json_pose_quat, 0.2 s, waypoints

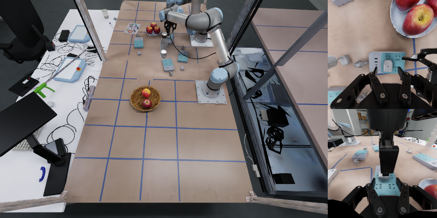R 365 -403 74, 15 86 -49, 98 -18 0, 68. L 374 -352 84, 0 0 -100, -18 -98 0, 68. Camera 445 1128 1024, -3 -49 -87, -100 -1 4
{"right": {"position": [0.365, -0.403, 0.074], "rotation": [0.324, -0.664, -0.553, -0.386], "gripper": 0.068}, "left": {"position": [0.374, -0.352, 0.084], "rotation": [0.002, -0.996, 0.088, -0.001], "gripper": 0.068}}

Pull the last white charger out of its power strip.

{"right": {"position": [0.365, -0.403, 0.066], "rotation": [0.323, -0.666, -0.552, -0.384]}, "left": {"position": [0.370, -0.355, 0.072], "rotation": [0.004, -0.997, 0.083, 0.003]}}
